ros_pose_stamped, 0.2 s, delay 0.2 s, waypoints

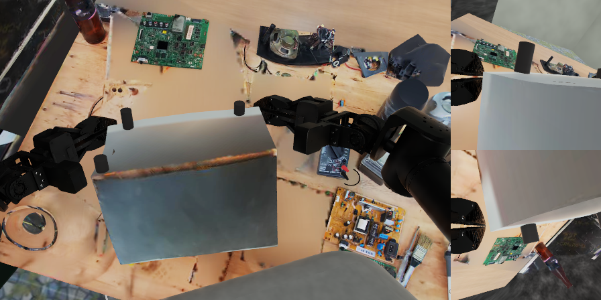R 573 -75 119, 49 72 -49, 75 -6 66, 0. L 540 237 123, 64 -59 -49, -67 -12 -74, 0. Camera 147 9 975, 36 -1 -93, -3 -100 0
right_pose: {position: {x: 0.5730, y: -0.0745, z: 0.1192}, orientation: {x: -0.528, y: -0.684, z: -0.502, w: 0.027}}
right_gripper: {position: 0.0000}
left_pose: {position: {x: 0.5400, y: 0.2370, z: 0.1231}, orientation: {x: -0.553, y: 0.661, z: -0.502, w: 0.066}}
left_gripper: {position: 0.0000}

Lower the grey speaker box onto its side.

right_pose: {position: {x: 0.5721, y: -0.0728, z: 0.1187}, orientation: {x: -0.462, y: -0.728, z: -0.506, w: -0.020}}
left_pose: {position: {x: 0.5385, y: 0.2331, z: 0.1235}, orientation: {x: -0.551, y: 0.661, z: -0.506, w: 0.064}}
